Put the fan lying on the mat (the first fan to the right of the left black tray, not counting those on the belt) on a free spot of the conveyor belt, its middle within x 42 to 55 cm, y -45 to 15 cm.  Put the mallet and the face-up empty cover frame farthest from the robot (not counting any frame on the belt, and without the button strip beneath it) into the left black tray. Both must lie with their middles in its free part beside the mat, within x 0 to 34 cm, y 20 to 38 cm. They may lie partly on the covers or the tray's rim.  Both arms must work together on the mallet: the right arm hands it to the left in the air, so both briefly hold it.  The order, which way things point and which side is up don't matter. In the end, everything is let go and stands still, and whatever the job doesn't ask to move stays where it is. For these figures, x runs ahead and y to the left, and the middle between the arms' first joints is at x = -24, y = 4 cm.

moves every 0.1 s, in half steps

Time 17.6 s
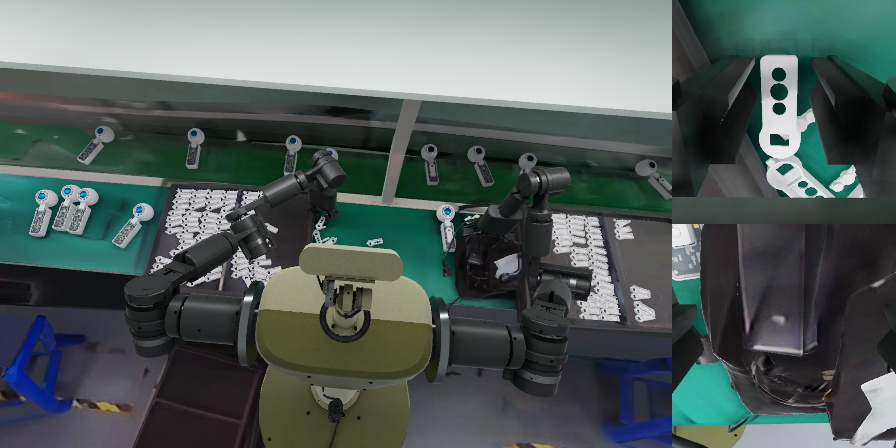C560 R618785395500600501599500488079e638748349 L490810429501600500591499459025e437728384

L500500500500500500492e494494504
L500500500500500500492
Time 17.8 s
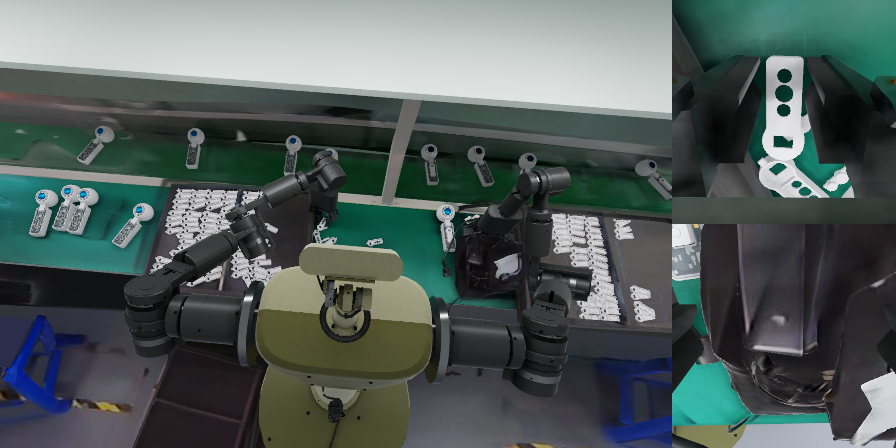C560 R618785395500600501599500488079e638748349 L490811429501600500591499459020e436728384

L500500500500500500492
L500500500500500500492
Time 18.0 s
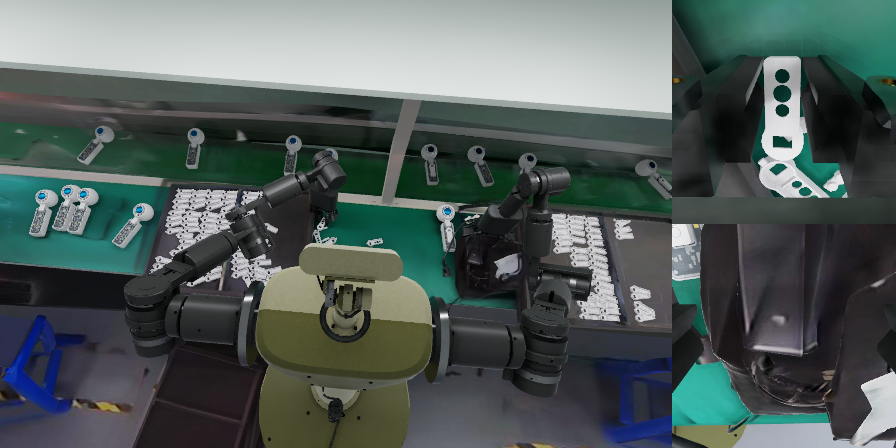C560 R618785395500600501599500488079e638748349 L490811429501600500591499459019e436728384

L500500500500500500495
L500500500502500500495
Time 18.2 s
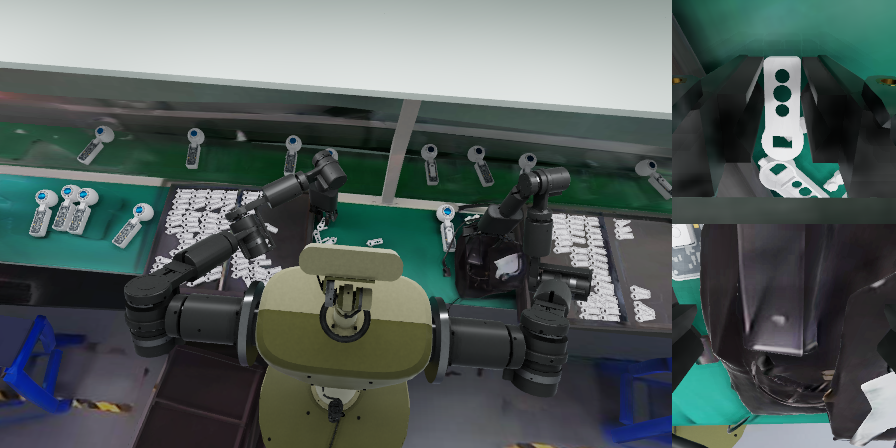C560 R618785395500600501599500488079e638748349 L490810429501600500591499459018e436728384

L498500500500500500506
hold
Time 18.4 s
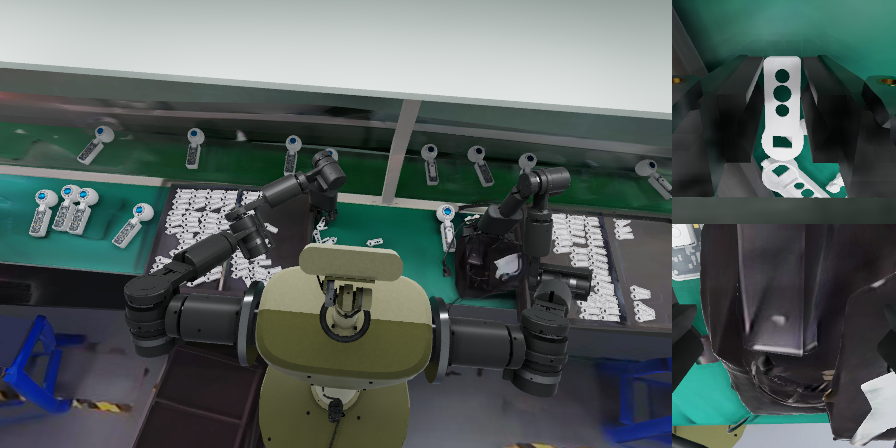C560 R618785395500600501599500488079e638748349 L490811429501600500591499459018e436728384

hold
hold
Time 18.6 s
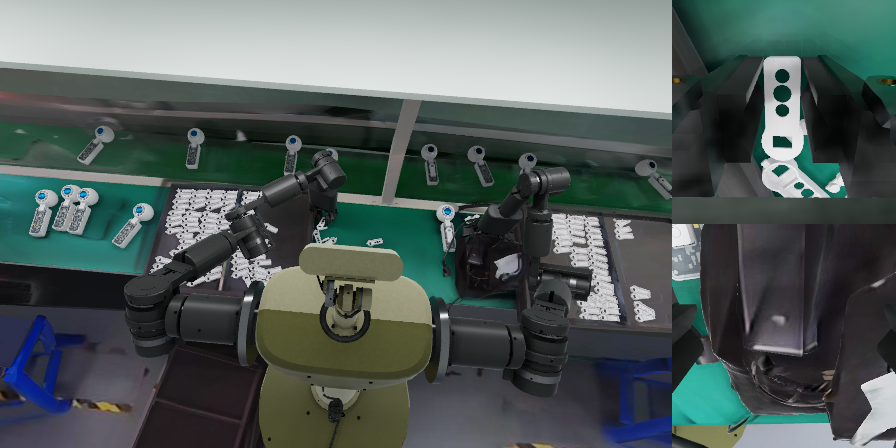C560 R618785395500600501599500488079e638748349 L490811429501600500591499459018e436728384

hold
L500480502502496500500
L502462500502490500500
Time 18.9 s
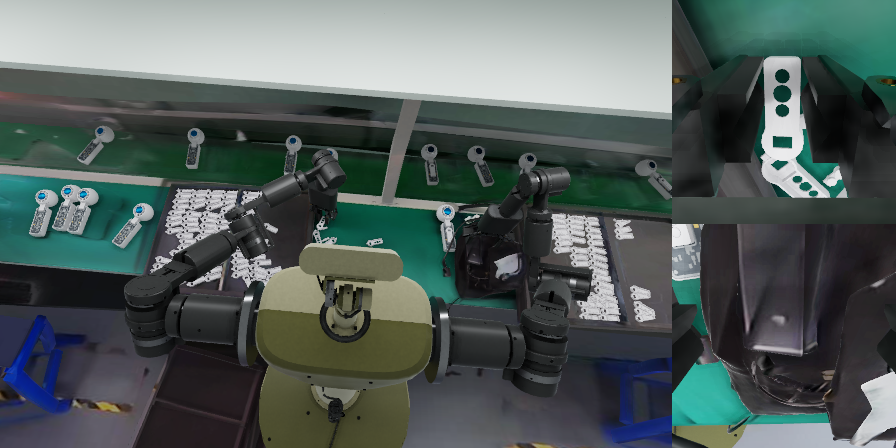C560 R618785395500600501599500488079e638748349 L490808429501600501592499461018e436727385

L484438503500482500500
L469418509500474500500
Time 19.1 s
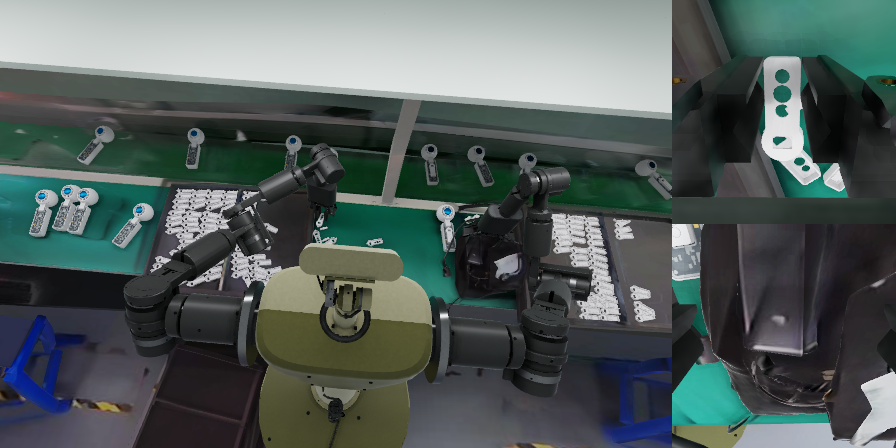C560 R618785395500600501599500488079e638748349 L488800429501600500595499469018e433726386

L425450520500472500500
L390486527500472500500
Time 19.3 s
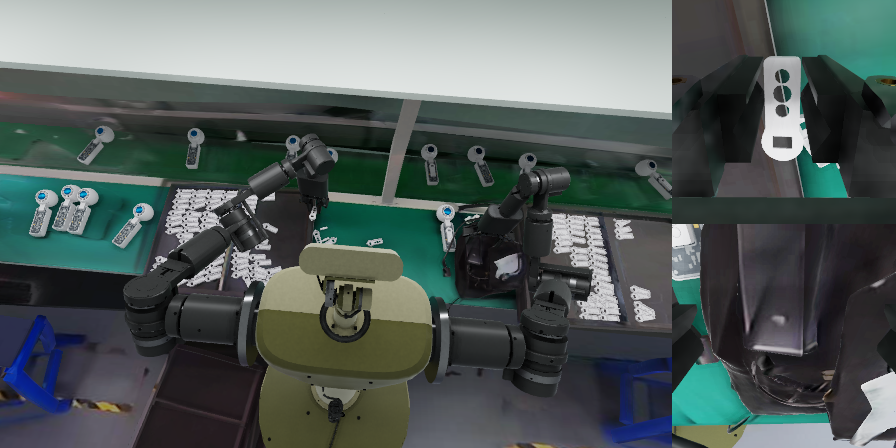C560 R618785395500600501599500488079e638748349 L479795432501600501598499479018e427726388

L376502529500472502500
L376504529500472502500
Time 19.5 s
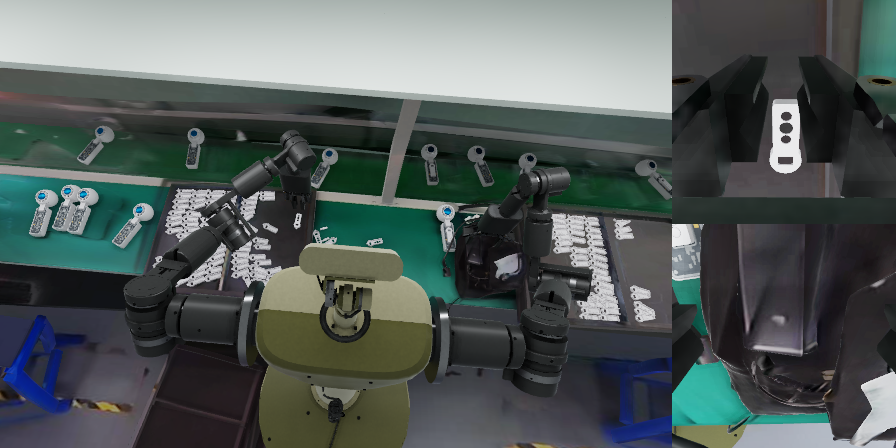C560 R618785395500600501599500488079e638748349 L465796435501600501600500490014e417729389

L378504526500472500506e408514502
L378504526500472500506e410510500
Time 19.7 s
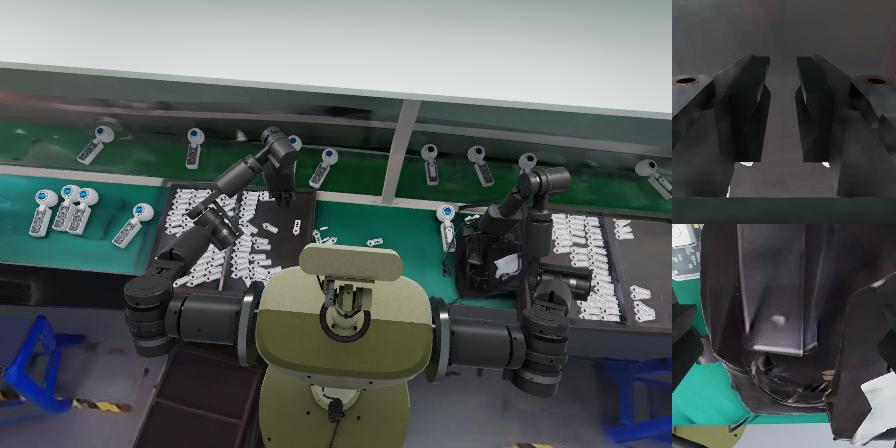C560 R618785395500600501599500488079e638748349 L452796438501600501600499501012e408731389

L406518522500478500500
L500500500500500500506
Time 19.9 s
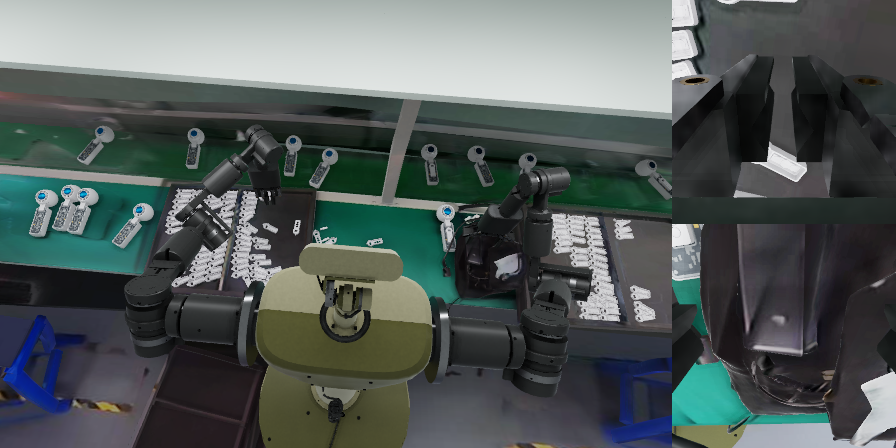C560 R618785395500600501599500488079e638748349 L444797440500600501600500507009e402732388

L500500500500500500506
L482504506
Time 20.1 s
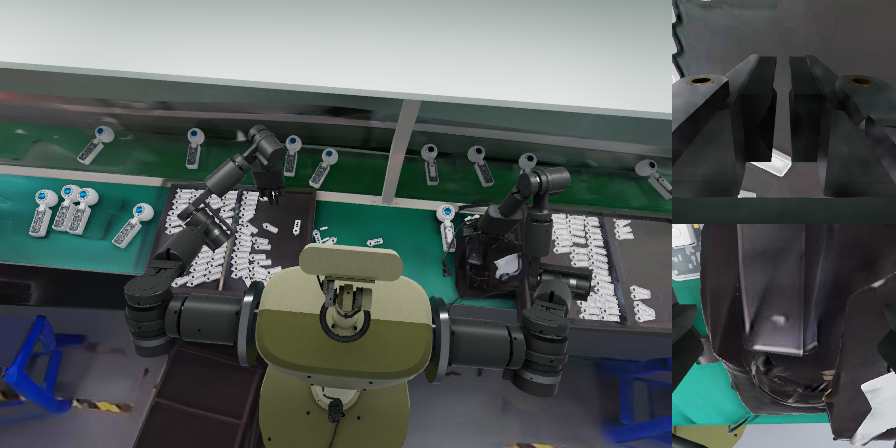C560 R618785395500600501599500488079e638748349 L445797440501600501600499507006e403732388

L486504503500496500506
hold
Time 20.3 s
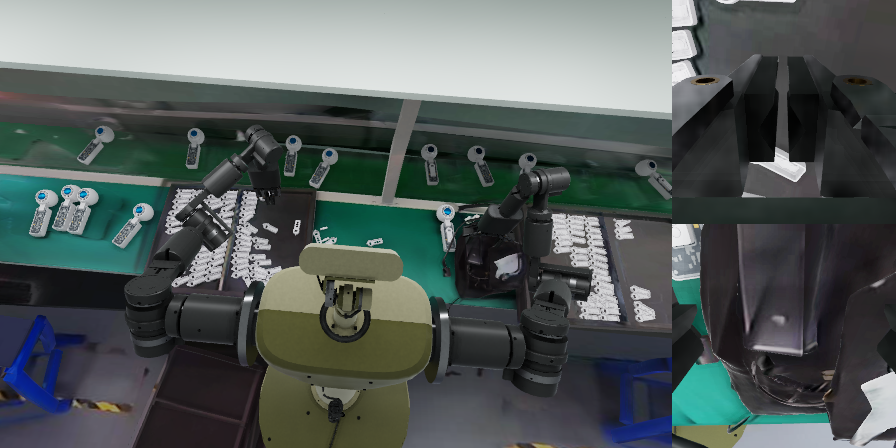C560 R618785395500600501599500488079e638748349 L443797440500600501600500508004e402732388

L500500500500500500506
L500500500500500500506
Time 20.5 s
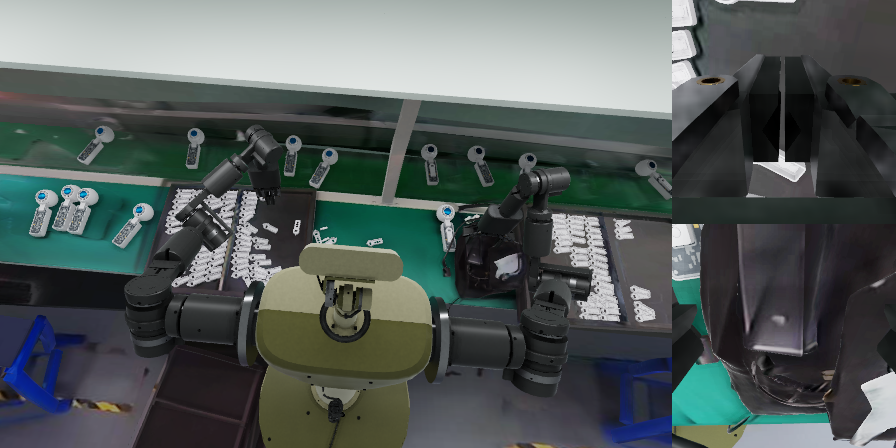C560 R618785395500600501599500488079e638748349 L443797440500600501600500508001e402732388

hold
L500500500500500500506
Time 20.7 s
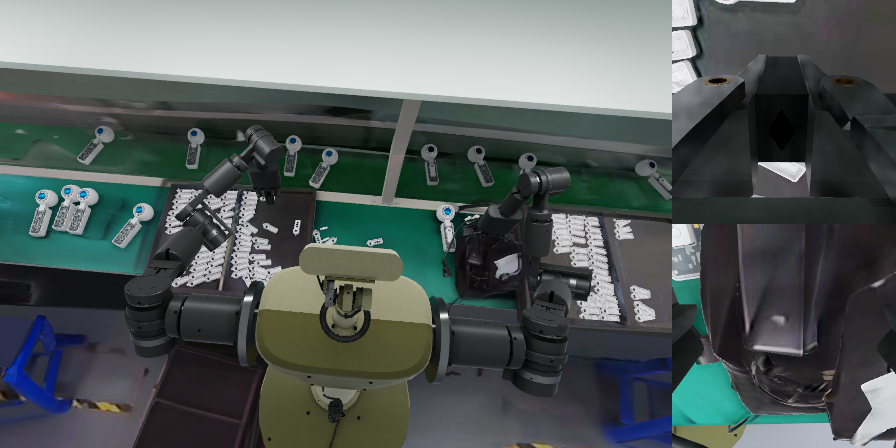C560 R618785395500600501599500488079e638748349 L443797440500600501600500508000e402732388

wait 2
L513502489500504500514
L526504480500508500507
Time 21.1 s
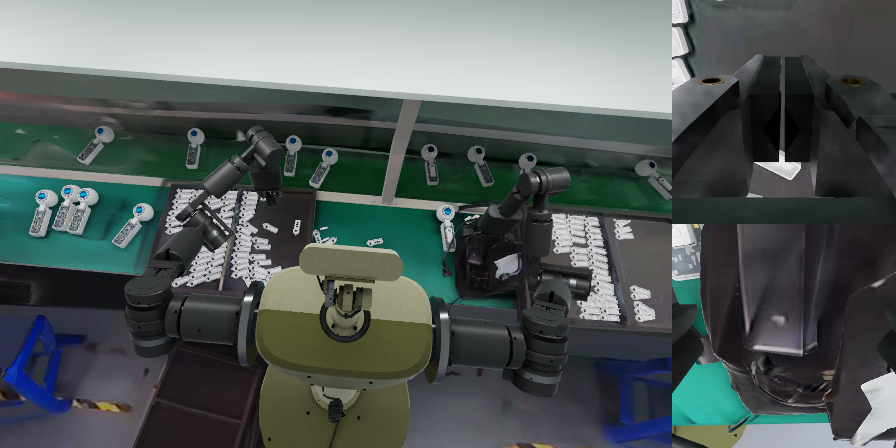C560 R618785395500600501599500488079e638748349 L445798439501600502600499506005e403733388

L551506464500512500515
L570508448500516500510
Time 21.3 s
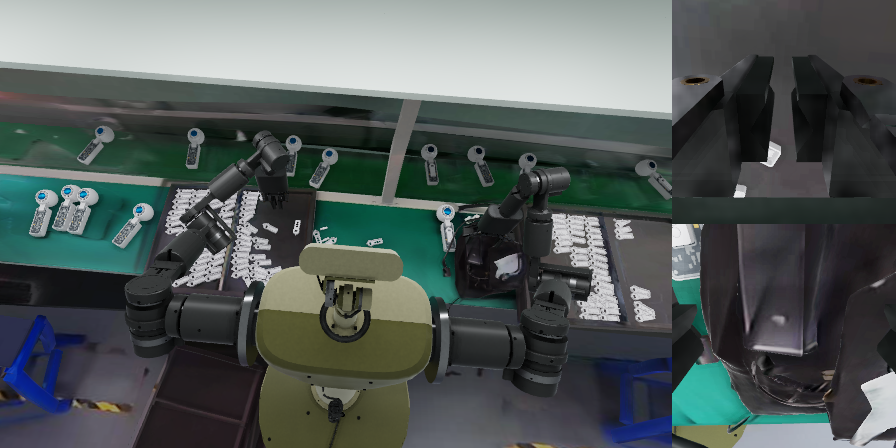C560 R618785395500600501599500488079e638748349 L452798434501600502600499501012e405735387

L576510443500518500520
L576510443498518500515
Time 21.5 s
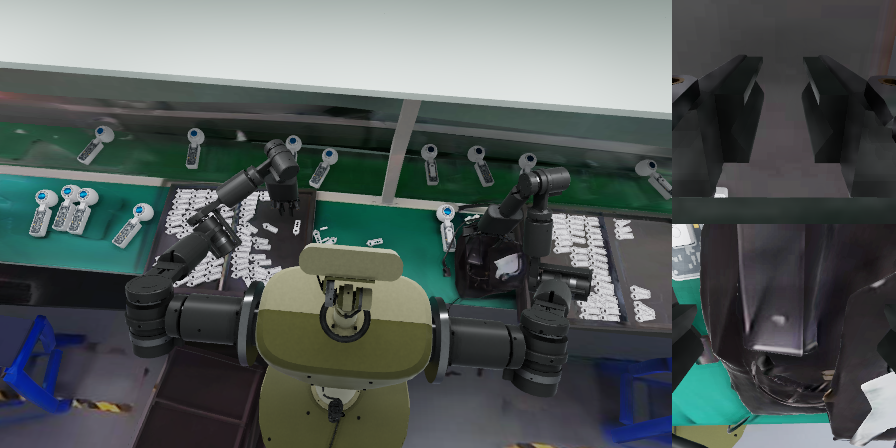C560 R618785395500600501599500488079e638748349 L460799428501600501600499494023e410737386

L555506457498514500515
L536504473500510500508
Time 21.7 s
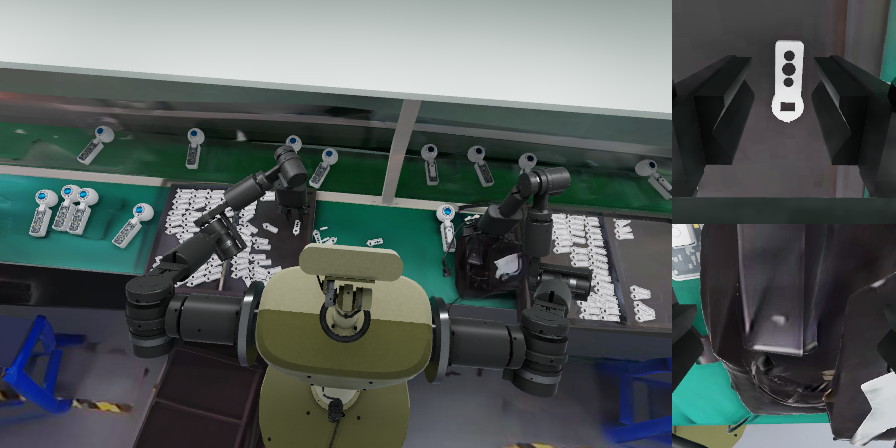C560 R618785395500600501599500488079e638748349 L466800424501600501599499488031e413738385

L517502489500504500505
hold
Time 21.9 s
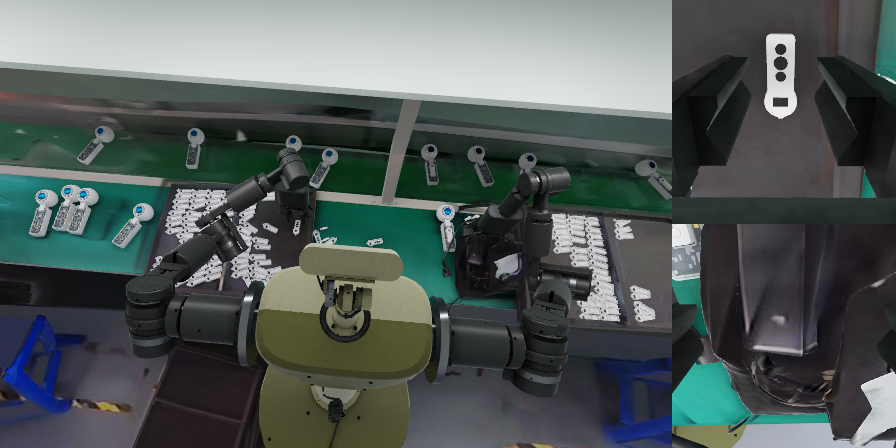C560 R618785395500600501599500488079e638748349 L467800423501600501599499488033e414738385

hold
hold
L498514500500502502500
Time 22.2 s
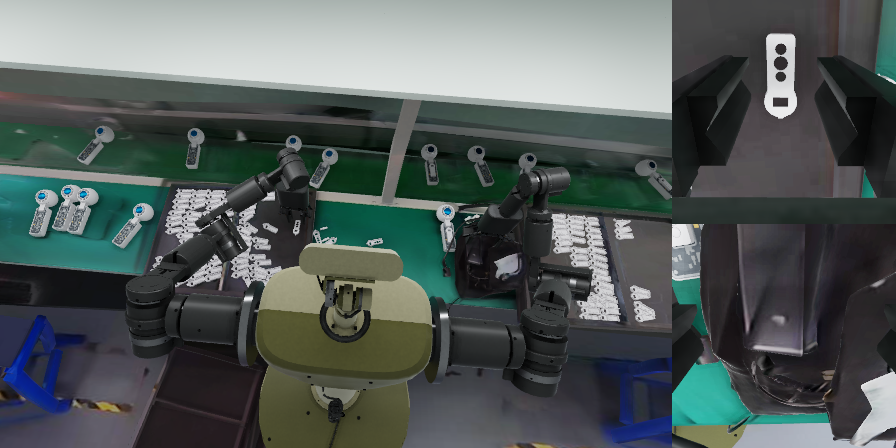C560 R618785395500600501599500488079e638748349 L467801423501600501599500488033e414738385

L498528502
L500532502
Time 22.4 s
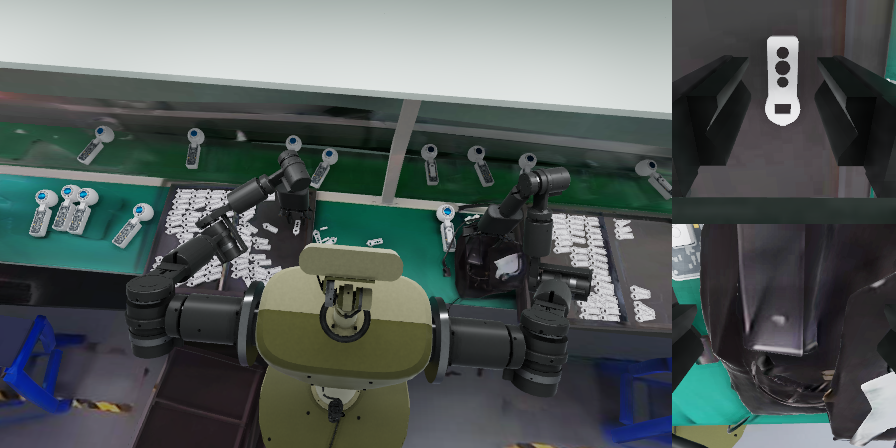C560 R618785395500600501599500488079e638748349 L467804423500600501599500487033e414739384

L500530500
L500524498
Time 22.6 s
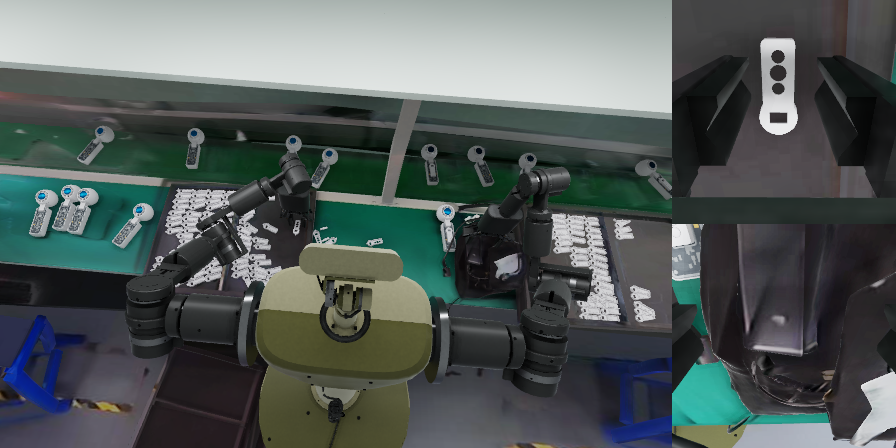C560 R618785395500600501599500488079e638748349 L467806423500600500599500487033e414740384

L500520500
L500510500502500500495
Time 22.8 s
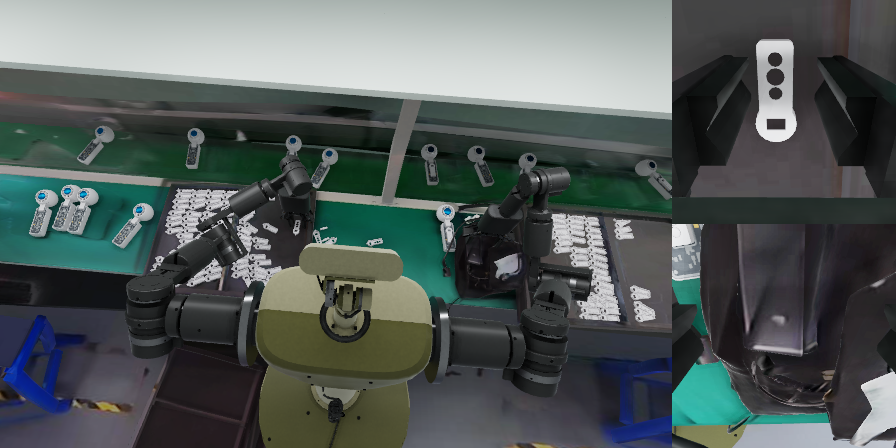C560 R618785395500600501599500488079e638748349 L467808423500600501599500487032e414741383

L500502500502500500495
L500500500500500500495
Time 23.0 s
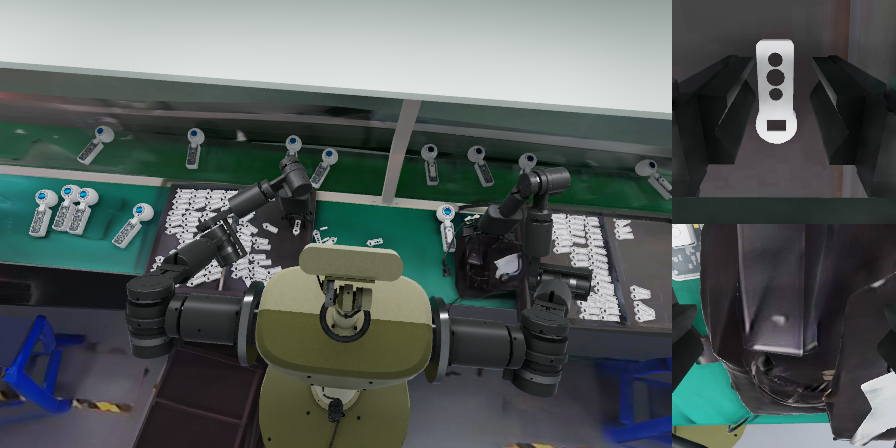C560 R618785395500600501599500488079e638748349 L467808423501600501599500487028e414741383

L498500500500500500492
L500500500500500500495
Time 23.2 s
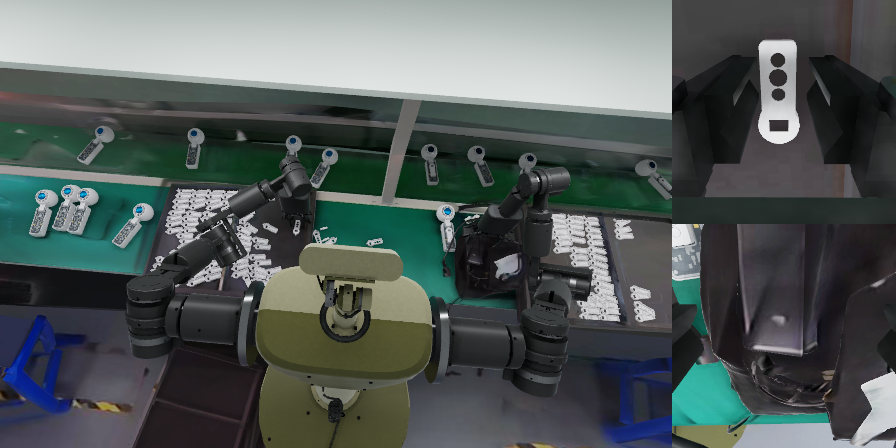C560 R618785395500600501599500488079e638748349 L467808423500600501599500487022e414741383

L500500500500500500492
L500500500500500500492
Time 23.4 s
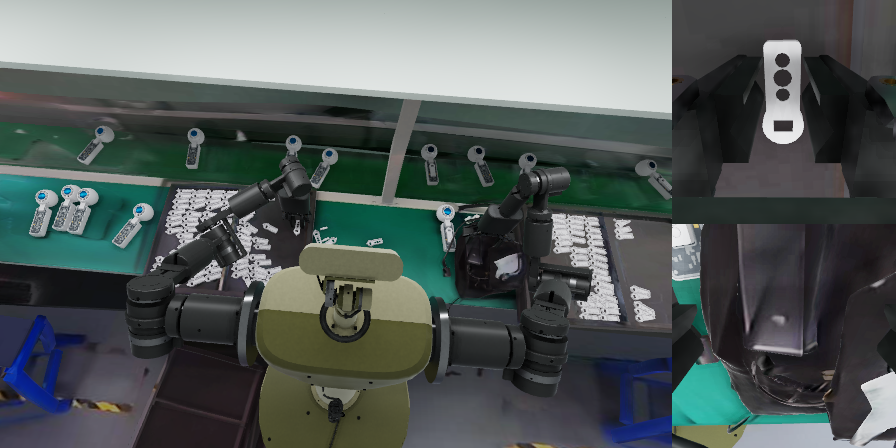C560 R618785395500600501599500488079e638748349 L467808423500600501599500487019e414741383

L500500500500500500495
L500500500500502500492
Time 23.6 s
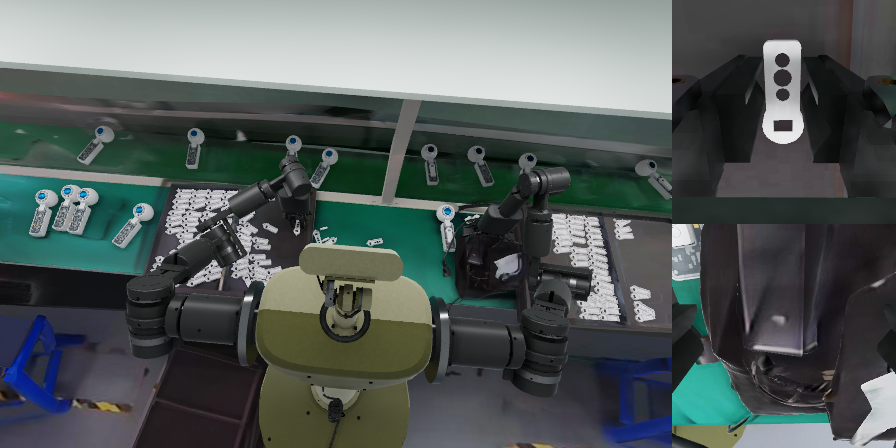C560 R618785395500600501599500488079e638748349 L467808423500600501599500487019e414741383

L500500500500500500495
L500500500500500500495
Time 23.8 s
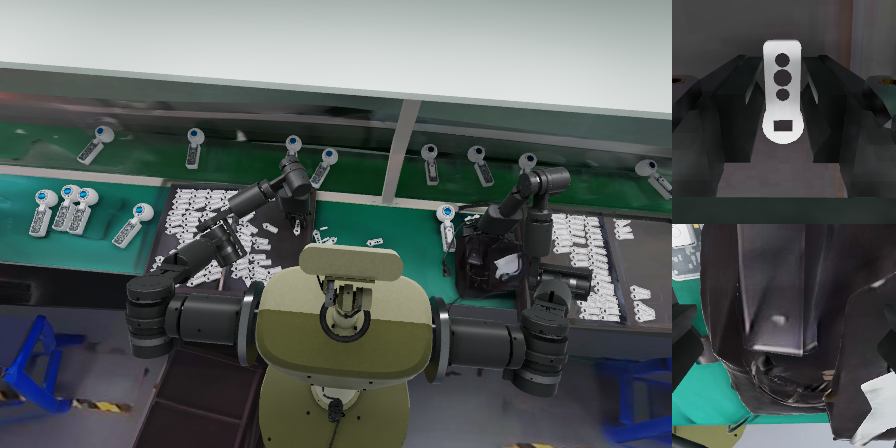C560 R618785395500600501599500488079e638748349 L467808423500600501599500487019e414741383

L500500500500500500495
L500500500500500500506
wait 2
L498484500
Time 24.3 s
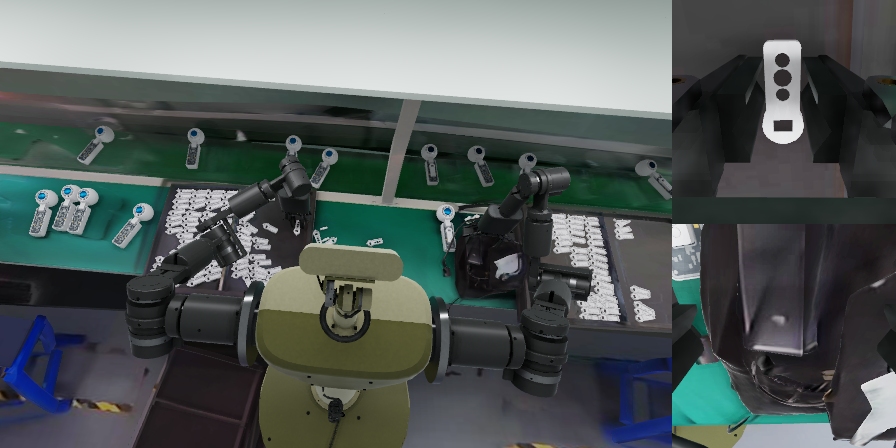C560 R618785395500600501599500488079e638748349 L467808423500600501599500487019e414741383

L498466502500498500500
L469462519500492500500
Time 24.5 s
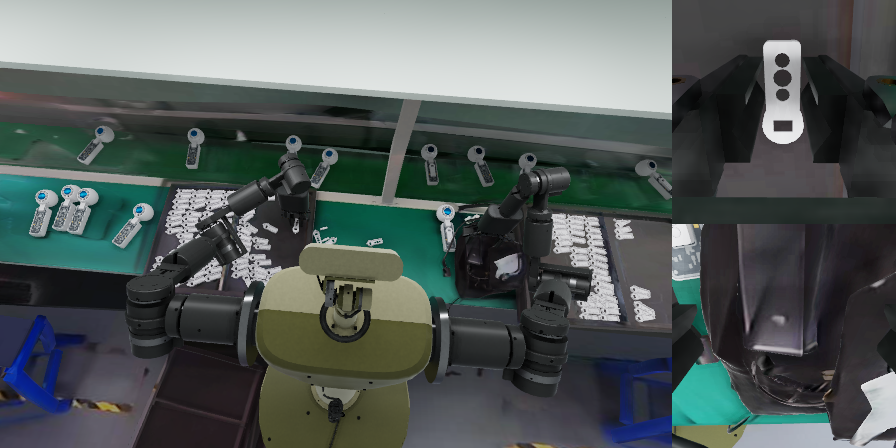C560 R618785395500600501599500488079e638748349 L466804424500600501599500488019e413740384

L441466533500490500500
L418484547500490500500
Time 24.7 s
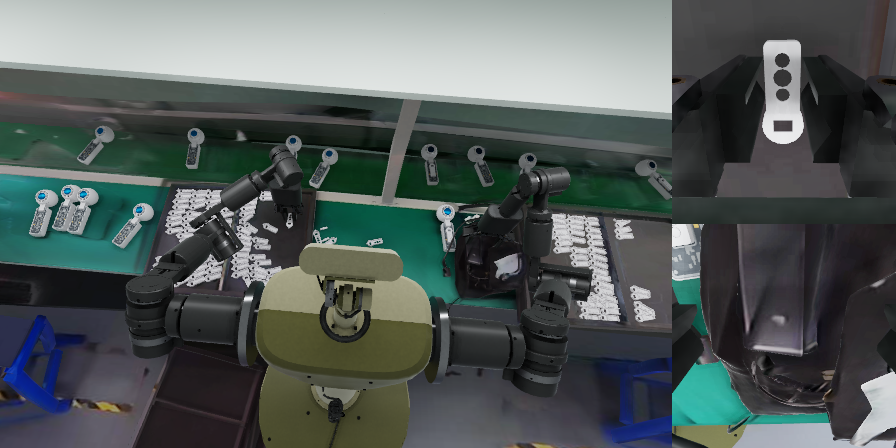C560 R618785395500600501599500488079e638748349 L458801428500600501600500492019e408738385

L404500554500490500500
L408506552500490500500
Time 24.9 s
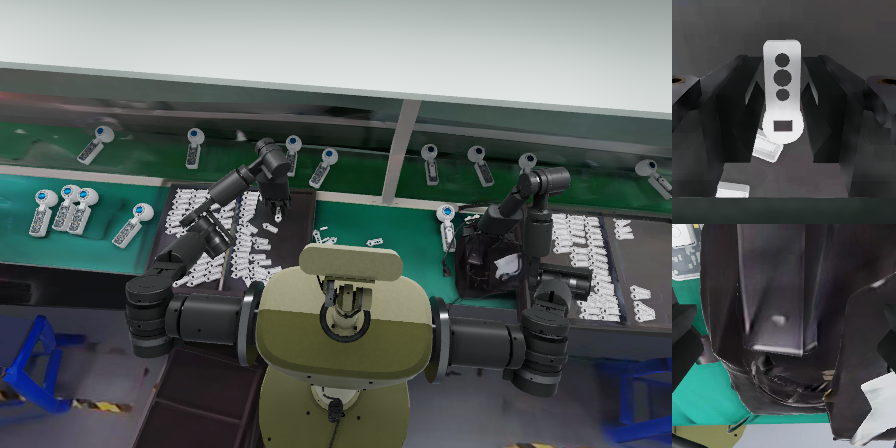C560 R618785395500600501599500488079e638748349 L448802434500600501600500495019e402736386

L420504547500492500500
L454518526
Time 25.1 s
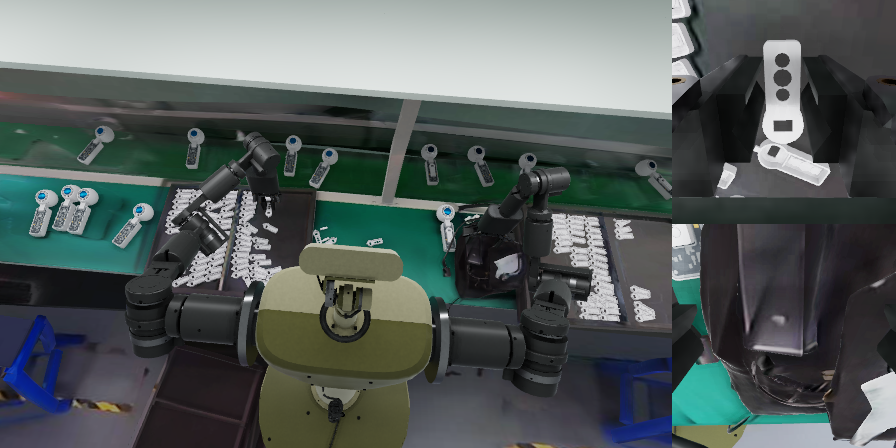C560 R618785395500600501599500488079e638748349 L440803438500600501600500498019e398735386

L485532507
L498530500
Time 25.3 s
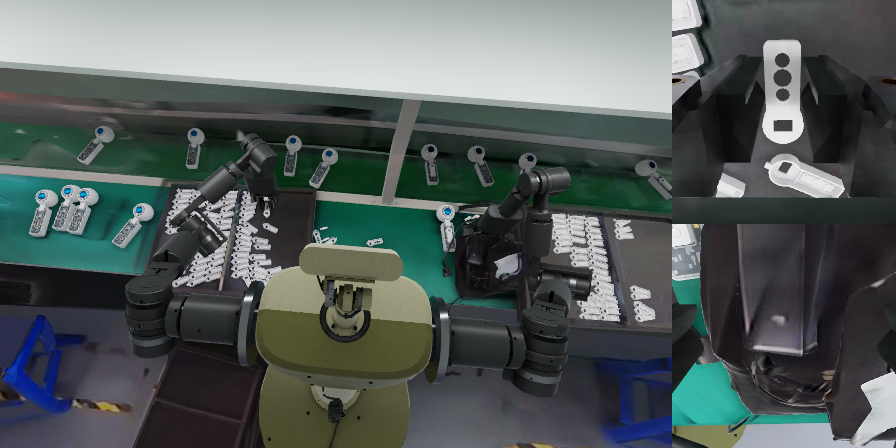C560 R618785395500600501599500488079e638748349 L439806439500600501600500499019e397736386

L498524500
L500514500
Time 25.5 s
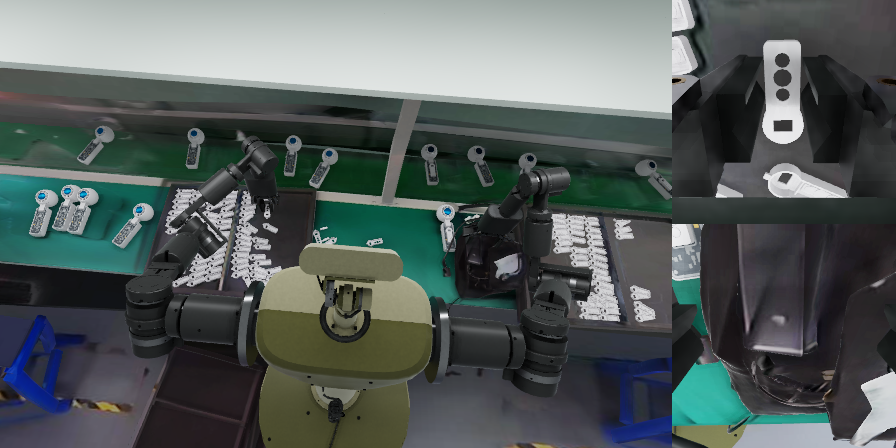C560 R618785395500600501599500488079e638748349 L439808439500600501600500499019e397737385

hold
hold
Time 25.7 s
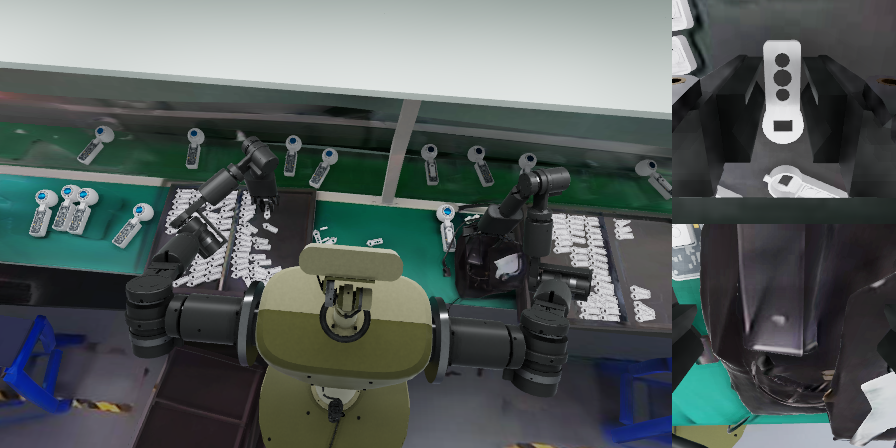C560 R618785395500600501599500488079e638748349 L439808439500600501600500499019e397737385

hold
L500500500500500500515
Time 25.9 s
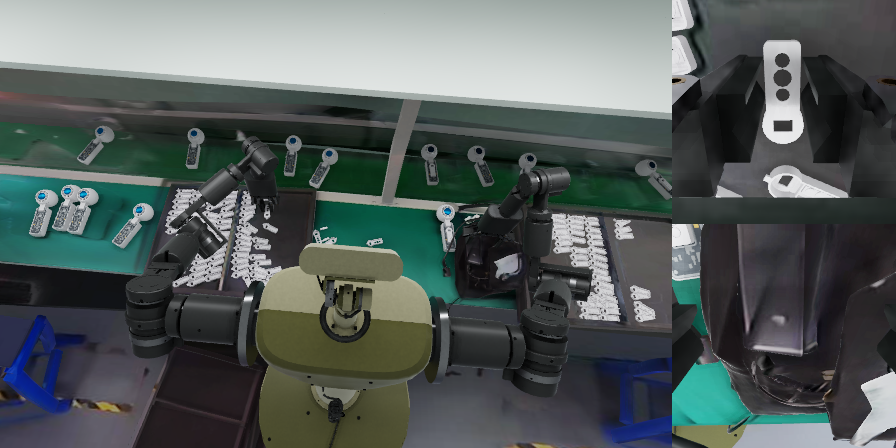C560 R618785395500600501599500488079e638748349 L439808439500600501600500499020e397737385

L500500500500500500515
L500500500500500500512
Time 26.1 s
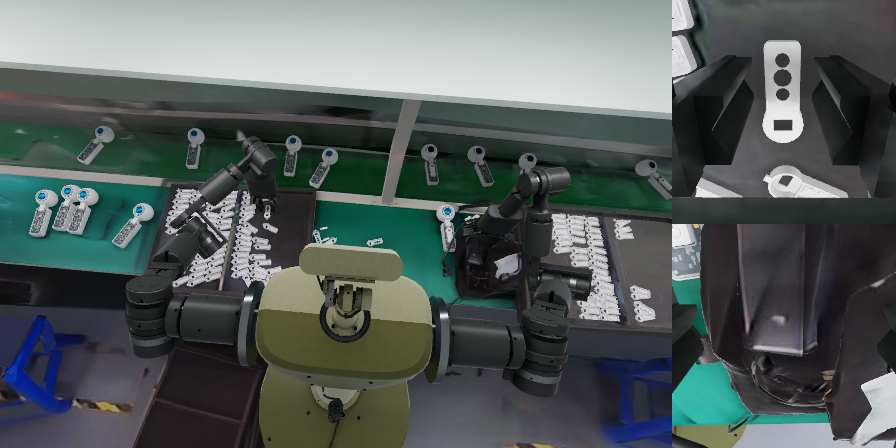C560 R618785395500600501599500488079e638748349 L439808439500600501600500499031e397737385

hold
hold
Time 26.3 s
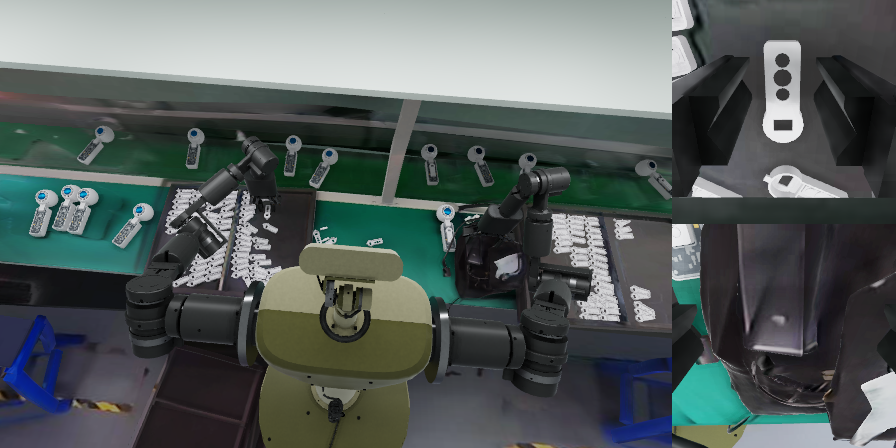C560 R618785395500600501599500488079e638748349 L439808439500600501600500499032e397737385

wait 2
L500482500
L500464500
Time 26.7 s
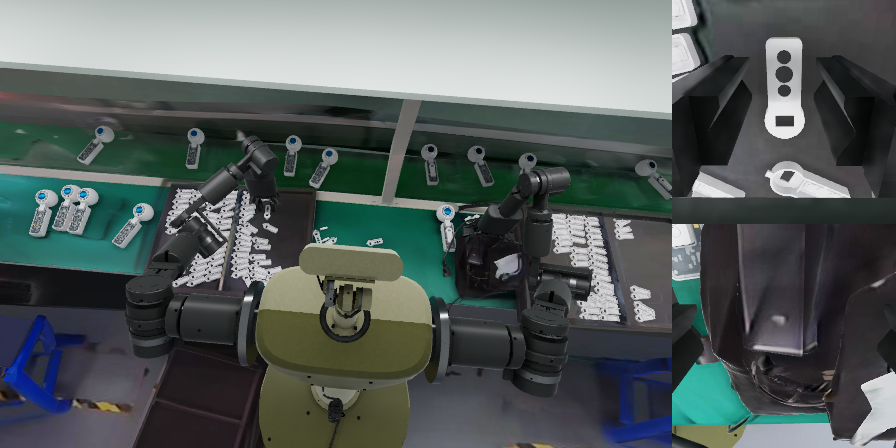C560 R618785395500600501599500488079e638748349 L439806439500600501600500498032e397736386

L500442502
L500424502
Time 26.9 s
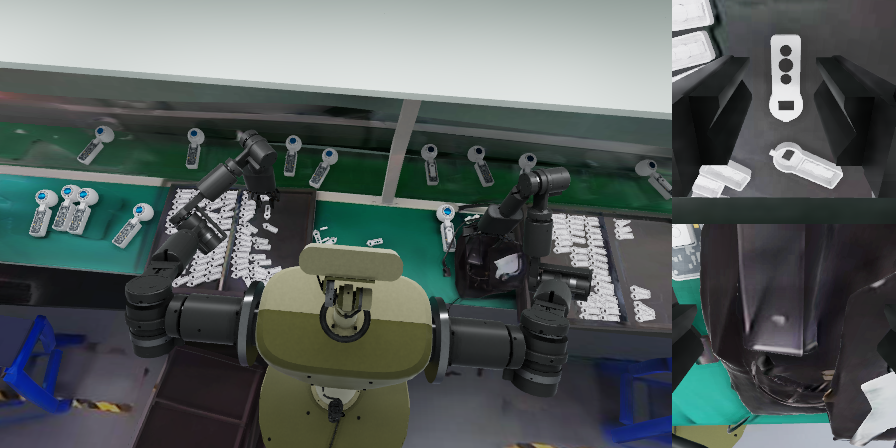C560 R618785395500600501599500488079e638748349 L439799439500600501600500498032e397733387

L500436502
L500454500
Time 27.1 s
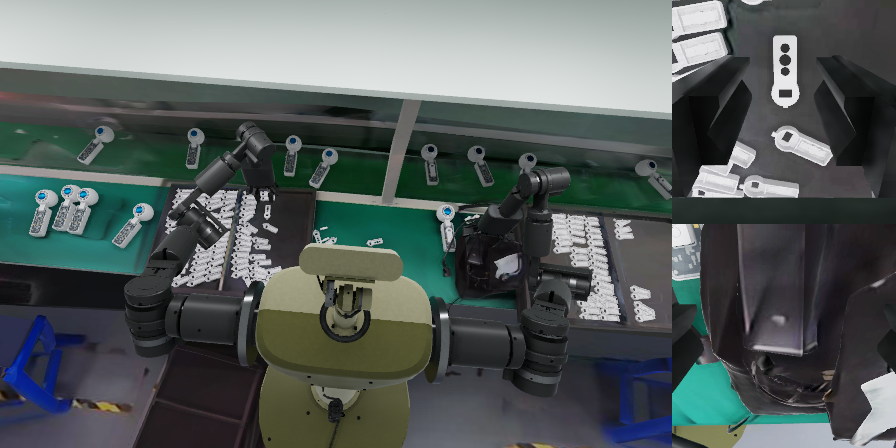C560 R618785395500600501599500488079e638748349 L439793439500600501600500498032e398730388

L500476500
L500494500
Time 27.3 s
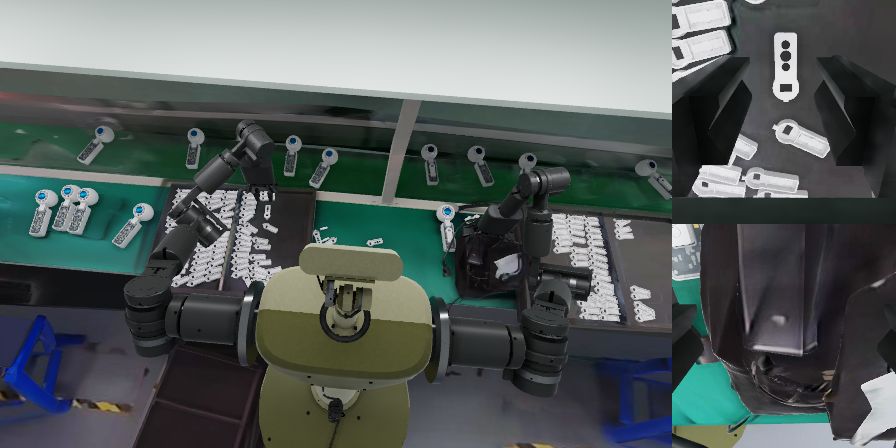C560 R618785395500600501599500488079e638748349 L439791439500600501600500498032e398729389

hold
hold
R491498493498494500500
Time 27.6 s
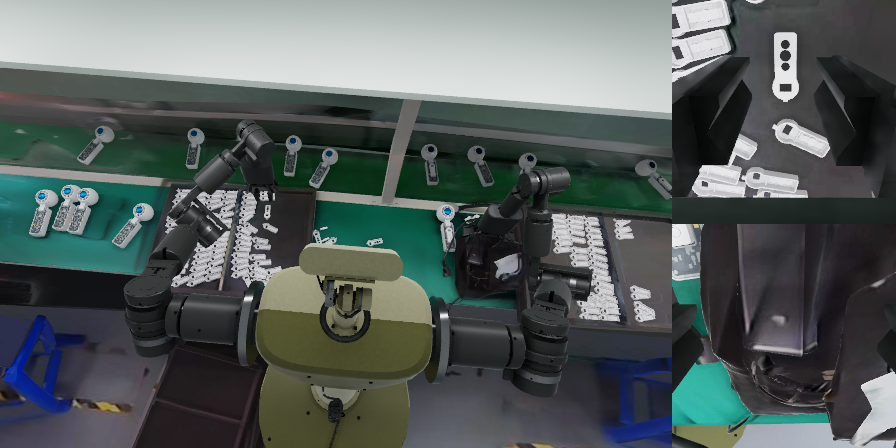C560 R618785394500600501599500489079e638748349 L439791439500600501600500498032e398729389

R481498486496490498500
R460498475494480497491
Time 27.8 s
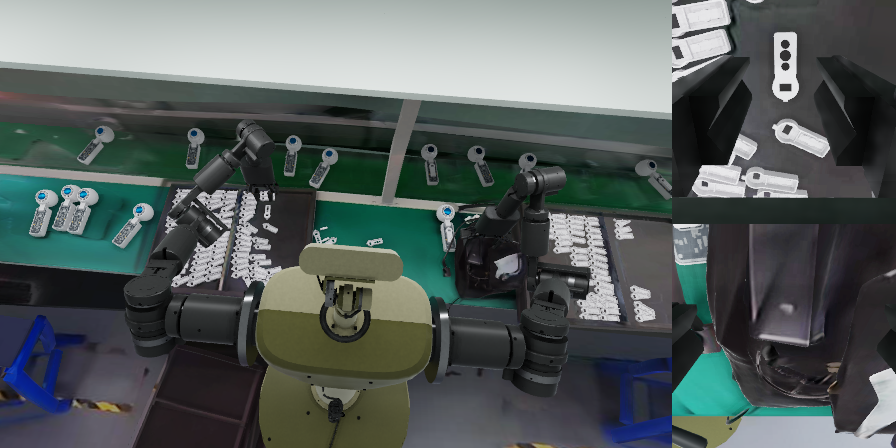C560 R615785392501600499600499494078e637748350 L439791439500600501600500498032e398729389

R443496465492472497491e493484515
R430496454488464497484e488480521
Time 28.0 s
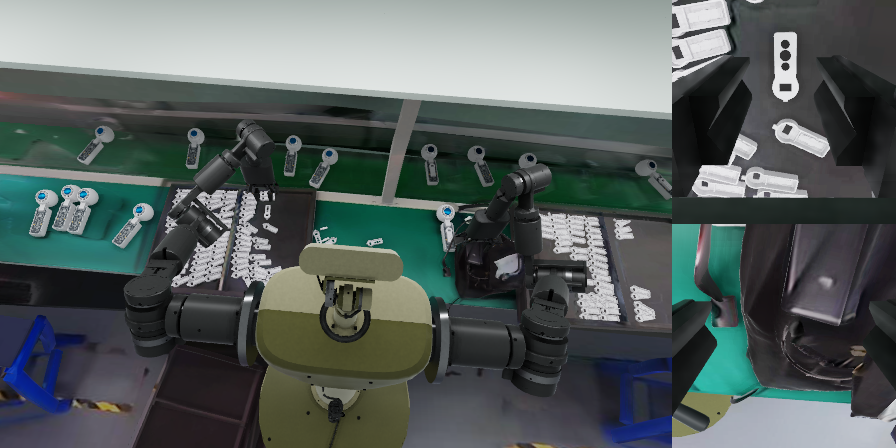C560 R607785388503600495600498506067e635747352 L439791439500600501600500498032e398729389

R423496448488458495491
R421502444488456495487
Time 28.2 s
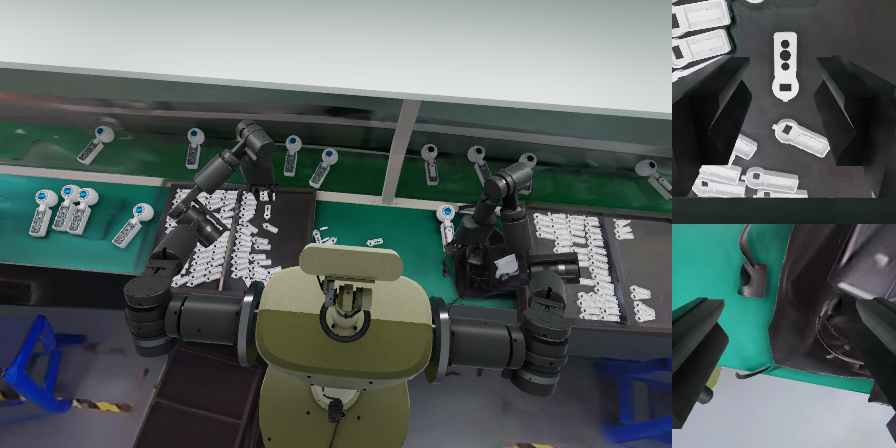C560 R599785382506599491597496522058e630746354 L439791439500600501600500498032e398729389

R425508444486456495492
R431518442486458495490e465494517
